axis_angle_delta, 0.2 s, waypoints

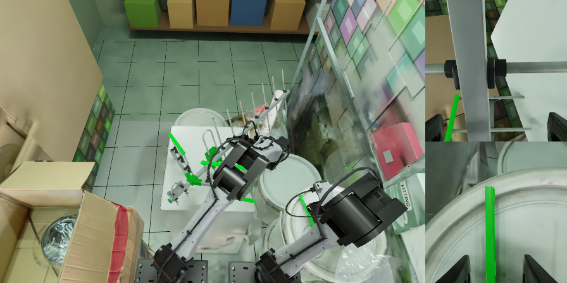R 241 -345 921, 48 17 -86, 32 -95 -1, 39. L 456 -48 965, 56 72 -41, -31 -28 -91, 75. Camera -85 24 1839, 54 0 -84, 3 -100 1

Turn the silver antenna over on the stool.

right gripper: 4.0
left position: 0.2 0.9 0.6; rotation: 0.67 0.38 0.64 0.7; gripper: 7.2
